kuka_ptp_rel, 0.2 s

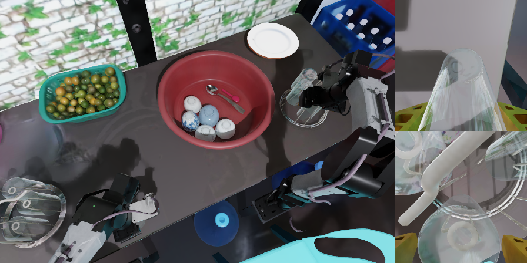R joints -47 86 72 -59 -4 -12, 230 -538 152, 25 -15 -96, -55 -83 -1, 73. L joints -41 75 49 -65 -1 49, 148 187 81, -1 3 -100, -100 -1 1, 53. Camera 41 4 808, 37 -17 -91, -41 -91 0

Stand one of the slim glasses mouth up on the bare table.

R: PTP_REL {A1 -0.01, A2 -0.05, A3 -0.07, A4 0.03, A5 -0.01, A6 -0.02}
R: GRIP(72.2)
L: PTP_REL {A1 -0.12, A2 -0.12, A3 -0.09, A4 -0.03, A5 0.00, A6 -0.13}
L: GRIP(43.1)
